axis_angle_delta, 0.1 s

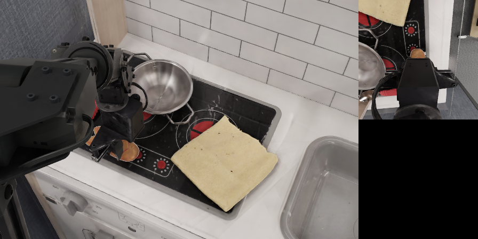R 260 102 25, -5 -1 -100, -100 4 5, 19. Camera -4 -128 598, 49 26 -83, 46 -89 0

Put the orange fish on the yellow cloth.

position: 1.0 -0.7 2.9; rotation: 0.27 -0.96 -0.04 2.0; gripper: 0.0
